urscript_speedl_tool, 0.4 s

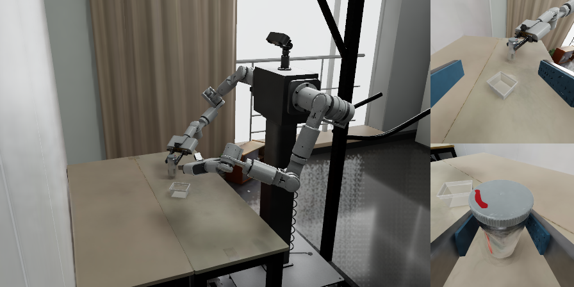R -239 810 1928, -37 41 -83, -91 0 40, 52. L -117 700 1622, -50 31 81, 85 0 53, 94. Camera 908, 0 34 94, 100 0 0

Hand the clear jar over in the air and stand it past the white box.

speedl(in_tool([-0.012, 0.000, 0.003, 0.00, 0.00, 0.00]), a=5) # right
rq_move(127) # right
speedl(in_tool([0.000, 0.000, 0.000, 0.00, 0.00, 0.00]), a=5) # left
rq_move(0) # left
